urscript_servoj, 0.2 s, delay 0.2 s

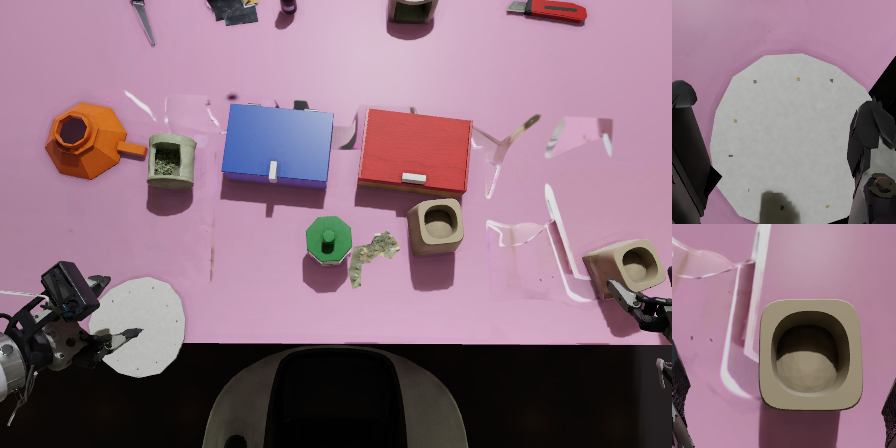R joints -129 -54 125 -111 -47 -34 25, 319 -423 120, 76 30 -57, 36 -93 -1, 105. L joints 99 9 -44 -116 39 -8 17, 245 309 100, 43 -58 -70, -78 -63 4, 69. Camera 229 3 925, 17 0 -98, 2 -100 0
servoj([-2.2544, -0.9426, 2.1875, -1.9370, -0.8286, -0.5911, 0.4325]) # right
rq_move(32) # right
servoj([1.7350, 0.1495, -0.7705, -2.0233, 0.6758, -0.1320, 0.2990]) # left
rq_move(108) # left

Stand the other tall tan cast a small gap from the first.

servoj([-2.2564, -0.9307, 2.2037, -1.9018, -0.8361, -0.6254, 0.4096]) # right
rq_move(30) # right
rq_move(106) # left
